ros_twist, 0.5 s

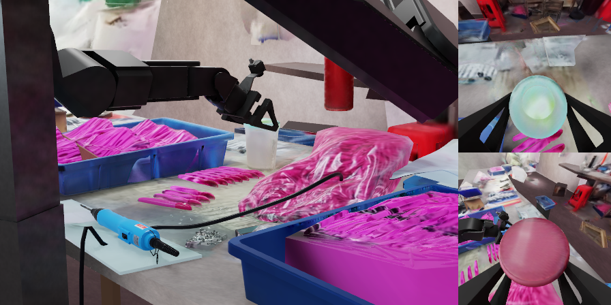R 623 -200 292, 69 54 -48, 62 -79 0, 60. L 692 -11 105, 69 -39 -61, -49 -87 1, 80. Camera -638 -529 342, 89 40 -21, 41 -91 0

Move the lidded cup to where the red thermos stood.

right_twist: {linear: {x: 0.000, y: 0.000, z: 0.000}, angular: {x: 0.00, y: 0.00, z: 0.00}}
right_gripper: {position: 0.019}
left_twist: {linear: {x: -0.030, y: -0.059, z: 0.065}, angular: {x: 0.00, y: 0.01, z: -0.13}}
left_gripper: {position: 0.039}
